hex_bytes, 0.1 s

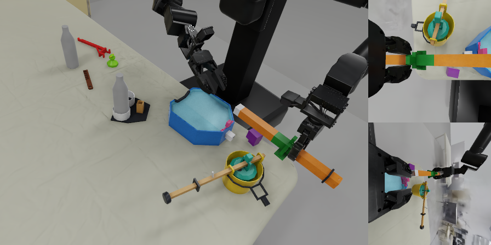R 212 637 794, 54 40 -74, -80 0 -60, 38. L 488 708 574, 4 100 -4, 71 0 70, 33. Camera 865, 9 72 69, 99 -13 0

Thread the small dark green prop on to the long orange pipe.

7B787185083E7AF7EB8667587DD824800800800FFF
